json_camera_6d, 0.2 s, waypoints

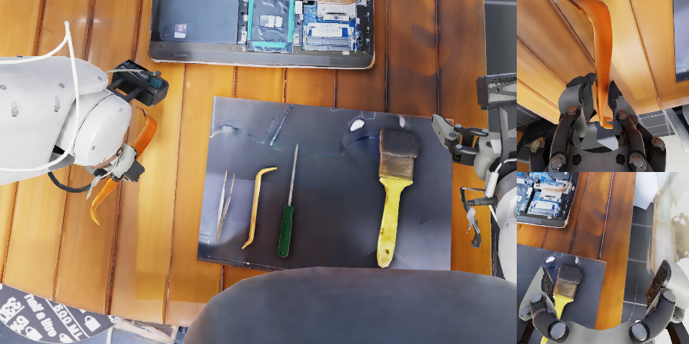R 293 -80 844, -7 -67 73, 99 -11 0, 121. L -193 -5 903, -1 23 97, 86 50 -11, 14. Camera 953, 0 -23 -97
{"right": {"position": [0.293, -0.080, 0.844], "rotation": [-0.080, -0.730, -0.679, 0.994, -0.108, -0.001], "gripper": 0.121}, "left": {"position": [-0.193, -0.005, 0.903], "rotation": [0.514, -0.835, 0.197, 0.858, 0.502, -0.111], "gripper": 0.014}}

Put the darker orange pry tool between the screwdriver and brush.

{"right": {"position": [0.293, -0.080, 0.844], "rotation": [-0.080, -0.730, -0.679, 0.994, -0.108, -0.001], "gripper": 0.121}, "left": {"position": [-0.127, 0.006, 0.902], "rotation": [0.454, -0.866, 0.210, 0.891, 0.440, -0.110], "gripper": 0.000}}
